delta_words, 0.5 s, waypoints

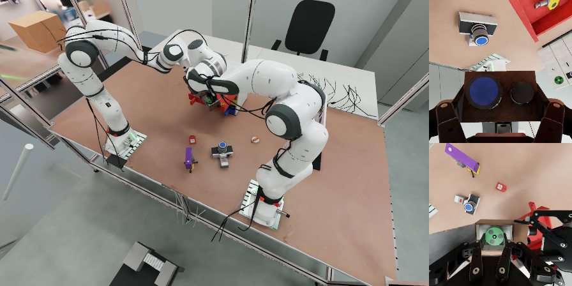R -18 700 829, 17 97 18, -50 -7 86, 48. L -48 715 881, 51 67 -54, 84 -26 48, 73. Camera 1069, 0 81 59, 100 0 0

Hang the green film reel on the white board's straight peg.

R left 5 up 26 near 5 tipnear 1 close 40 L right 1 tipaway 0 close 40
